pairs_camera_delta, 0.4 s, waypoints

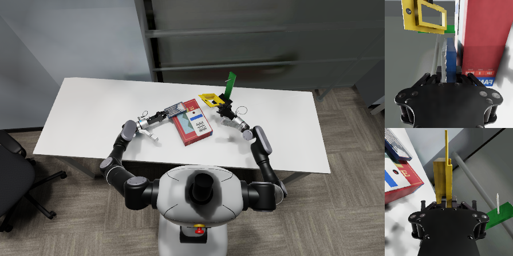R 166 -137 1304, -62 -68 39, 49 -73 -48, 9. L -159 -91 1356, 88 -41 24, -2 46 89, 19. Camera 1258, 2 -45 -89

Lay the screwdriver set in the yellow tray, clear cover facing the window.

R: position x=-6 y=+15 z=+8 rotation rx=+6.9 ry=+9.5 rz=-1.5 grip=-9 | L: position x=+29 y=-34 z=-42 rotation rx=-8.5 ry=-1.6 rz=-1.9 grip=-19
